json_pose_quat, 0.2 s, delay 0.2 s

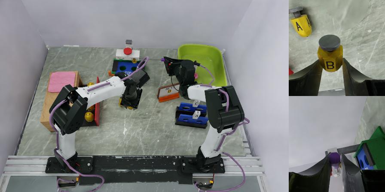R 500 -149 179, 96 20 -21, -22 1 -98, 16. L 271 35 78, 25 -6 -97, -27 -96 -1, 35. Camera -178 0 946, 51 -3 -86, -1 -100 4
{"right": {"position": [0.500, -0.149, 0.179], "rotation": [0.497, -0.590, 0.509, -0.383], "gripper": 0.016}, "left": {"position": [0.271, 0.035, 0.078], "rotation": [0.014, 0.982, -0.135, 0.129], "gripper": 0.035}}

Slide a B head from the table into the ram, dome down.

{"right": {"gripper": 0.009}, "left": {"position": [0.315, 0.061, 0.121], "rotation": [0.012, 0.940, -0.091, 0.329], "gripper": 0.000}}
